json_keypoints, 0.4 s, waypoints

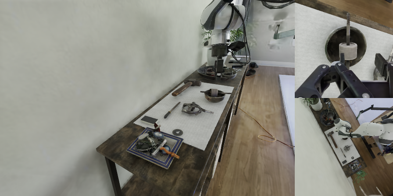R 489 -381 121, -11 30 -95, -22 92 31, 54. Camera 384 427 408, 50 -74 -45, -84 -53 -7
{"arm": {"points": [502.8, -416.6, 234.9, 497.5, -415.4, 109.4, 481.1, -346.9, 132.7]}}

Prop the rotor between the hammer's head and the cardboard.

{"arm": {"points": [510.6, -422.6, 213.8, 508.9, -420.7, 88.3, 491.2, -352.9, 111.2]}}
